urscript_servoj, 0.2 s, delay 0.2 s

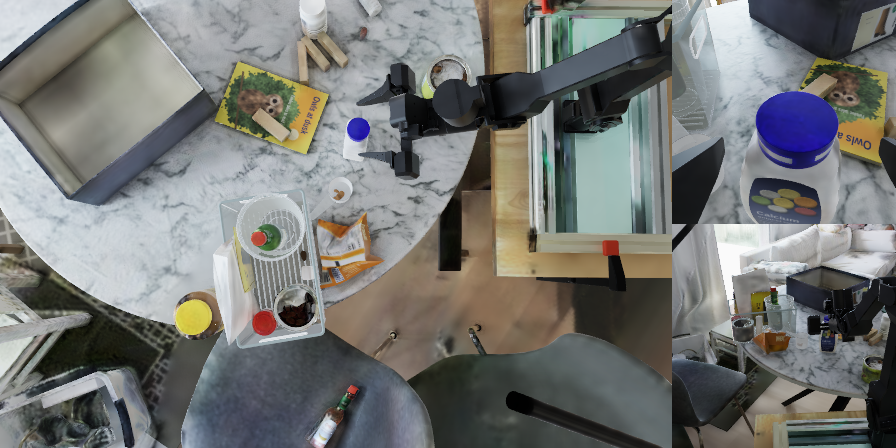R joints 11 91 37 28 8 3, 426 61 114, 90 4 -43, 5 -100 2, 86. Camera 471 292 944, 0 -8 -100, -100 -2 0
servoj([0.1958, 1.5797, 0.6378, 0.4947, 0.1362, 0.0443])
rq_move(1)

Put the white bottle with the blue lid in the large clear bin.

servoj([-0.0540, 1.4761, 0.9375, -0.1759, -0.4296, -0.3459])
rq_move(0)
